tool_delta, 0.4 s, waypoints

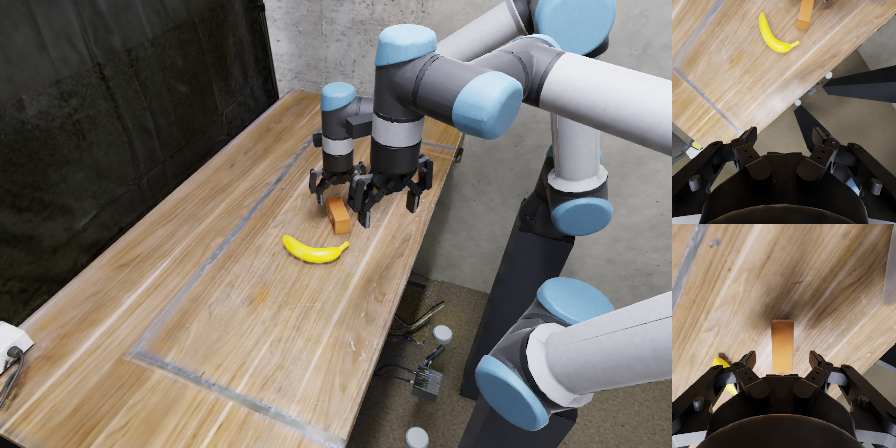R 6 707 918, 1 100 0, 97 -1 25, 85. L 89 486 586, 0 100 0, 90 0 44, 85. Camera 790, 0 65 76, 100 0 0

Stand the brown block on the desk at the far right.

R496500519500500498490 L500500500
